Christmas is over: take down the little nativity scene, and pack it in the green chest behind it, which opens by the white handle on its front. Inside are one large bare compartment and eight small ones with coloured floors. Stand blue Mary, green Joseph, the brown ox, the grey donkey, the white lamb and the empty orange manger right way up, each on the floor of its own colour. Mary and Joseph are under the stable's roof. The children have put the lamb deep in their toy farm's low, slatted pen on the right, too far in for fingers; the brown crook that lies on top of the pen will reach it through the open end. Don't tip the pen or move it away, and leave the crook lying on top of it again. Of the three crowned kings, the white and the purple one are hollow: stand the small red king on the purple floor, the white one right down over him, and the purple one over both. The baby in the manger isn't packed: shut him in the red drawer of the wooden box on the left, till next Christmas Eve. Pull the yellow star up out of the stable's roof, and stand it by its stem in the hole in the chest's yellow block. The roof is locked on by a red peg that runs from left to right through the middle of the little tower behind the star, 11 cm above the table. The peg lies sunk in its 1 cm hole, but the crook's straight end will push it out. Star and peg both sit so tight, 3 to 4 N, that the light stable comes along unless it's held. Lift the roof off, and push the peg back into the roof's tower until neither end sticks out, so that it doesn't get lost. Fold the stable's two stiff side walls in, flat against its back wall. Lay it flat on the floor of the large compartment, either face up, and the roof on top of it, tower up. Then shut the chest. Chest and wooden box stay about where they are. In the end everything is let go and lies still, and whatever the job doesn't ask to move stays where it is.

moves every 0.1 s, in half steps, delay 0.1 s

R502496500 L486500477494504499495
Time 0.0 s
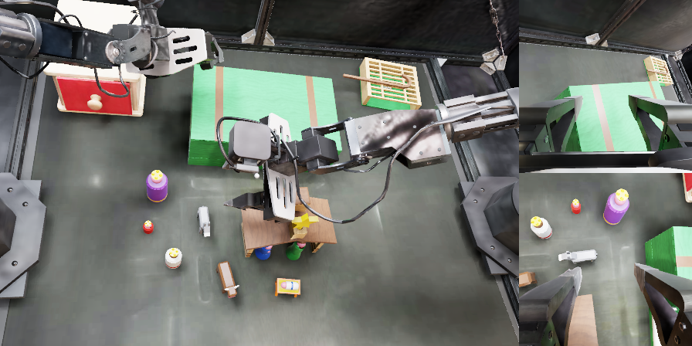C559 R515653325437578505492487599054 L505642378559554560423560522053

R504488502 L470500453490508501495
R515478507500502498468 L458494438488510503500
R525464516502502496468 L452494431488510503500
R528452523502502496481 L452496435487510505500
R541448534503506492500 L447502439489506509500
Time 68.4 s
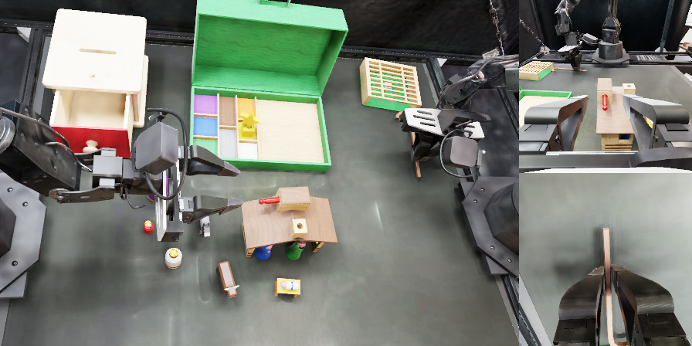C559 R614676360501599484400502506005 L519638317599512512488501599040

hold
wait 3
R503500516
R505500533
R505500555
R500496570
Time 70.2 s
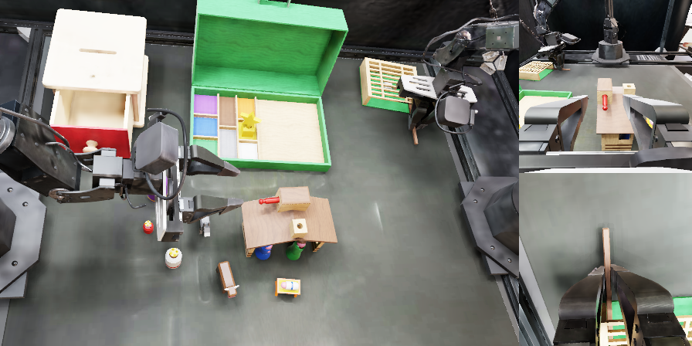C559 R617677381501598481400502506005 L519638317599512512488501599040

R497494528
R497494528
R498494526
R498492526
R496492520
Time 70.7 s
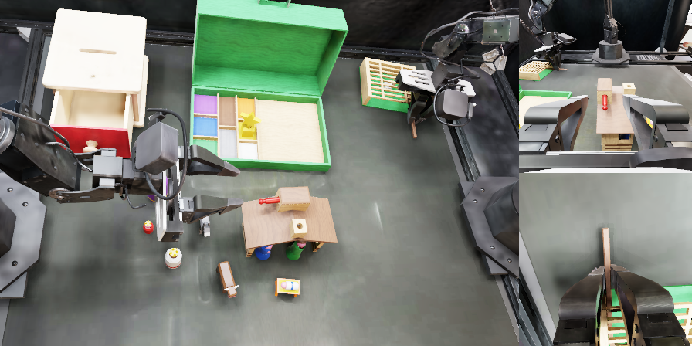C559 R617677384501598480400502506005 L519638317599512512488501599040

R497494516
R495494512
R495492512
R495492512
R495494510
R497494508
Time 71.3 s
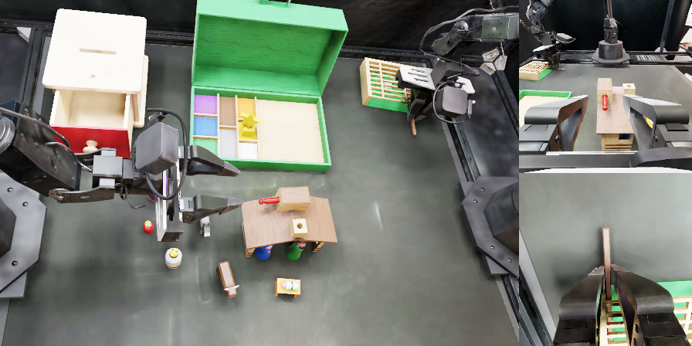C559 R617677386501598481400502506005 L519638317599512512488501599040

R497496506
R497496506
R497496506
R500496504
hold
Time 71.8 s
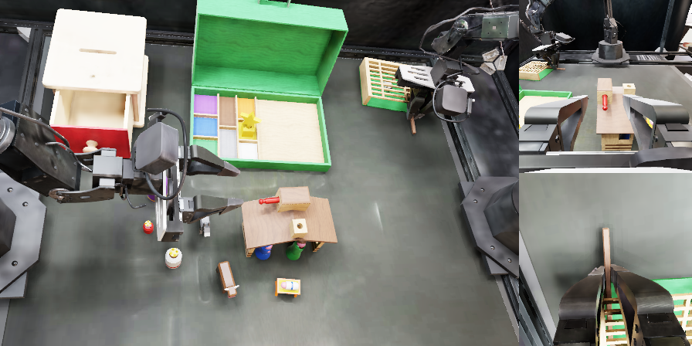C559 R617677387501598481400502506005 L519638317599512512488501599040

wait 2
R490498501
R480498502
R470498501
R466502497
R464504495496498500496
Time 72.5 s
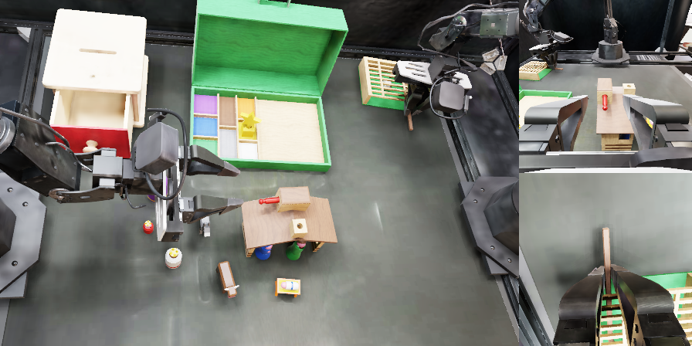C559 R614676388500599483400501506005 L519638317599512512488501599040

R467506493
R476506494
R487506493
R495506491
R497506490
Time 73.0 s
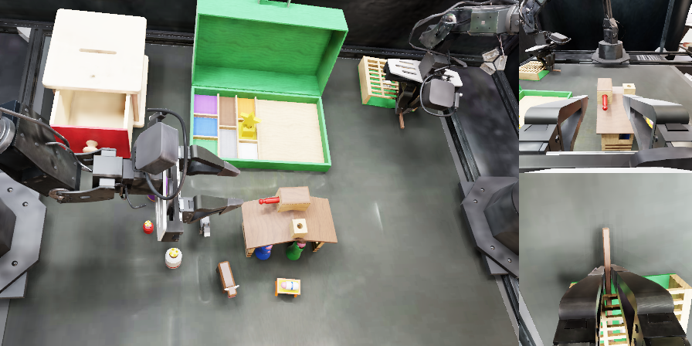C559 R610676389500598482400501505005 L519638317599512512488501599040

R494506477
R494506461
R495506447496500498496
R495504445
R497502445496500500496
R499502446
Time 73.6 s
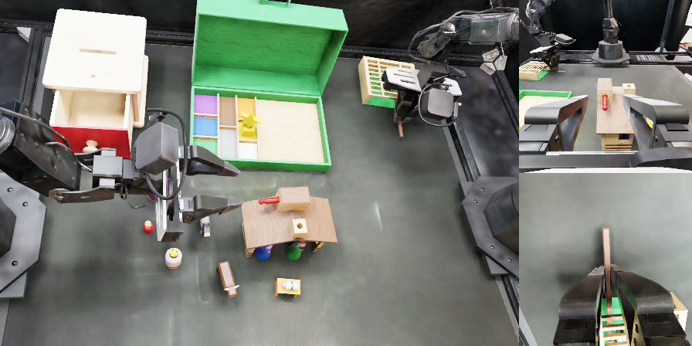C559 R609676382501598481400502506005 L519638317599512512488501599040

R499502444
R499502444
R499502444496500498496
R499502446
R501504446494498499496
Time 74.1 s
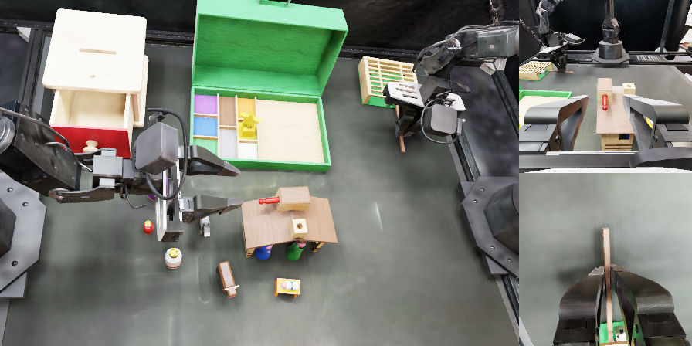C559 R608676373500598481400501506005 L519638317599512512488501599040

R501504450
R503504464
R503504466
R503506466496500498496
R503506466
